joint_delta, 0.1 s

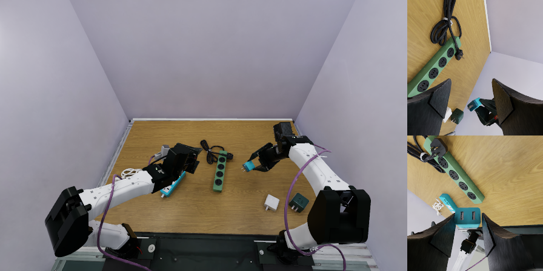R joints 2 85 70 -52 -19 58, 313 -208 163, 34 34 -88, -70 -53 -48, 40. L joints -44 79 51 -4 -25 -98, 333 42 194, 85 -23 -48, 43 -24 87, 64. Camera -122 -21 828, 67 5 -74, 3 -100 -3

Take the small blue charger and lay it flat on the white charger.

R456560553326502312486 L523447475482521585499
